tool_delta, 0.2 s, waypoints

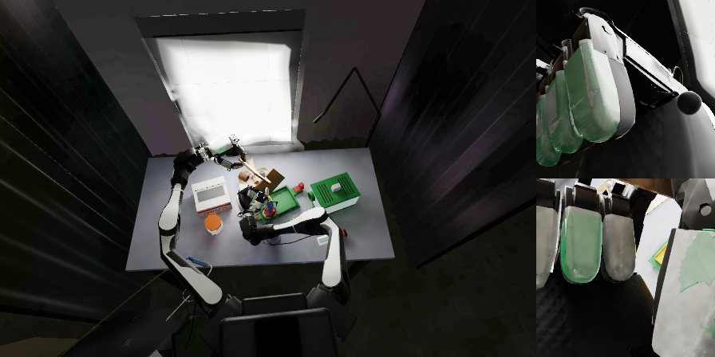R -43 1134 619, 75 40 53, 65 -29 -70, 7, tips 47 88 66, 47 55 69, 23 73 8, 36 71 -7, 49 71 -22. L -126 977 657, 81 38 -44, 58 -48 66, 7, tips 29 -89 73, 28 -54 75, 18 -73 13, 35 -70 1, 50 -70 -13. Camera 1280, -2 86 51, 100 2 0

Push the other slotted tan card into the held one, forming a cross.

R500500500500500500493t500500500i500500500l500500500 L503502504501500501493t500500500i500500500m500500500
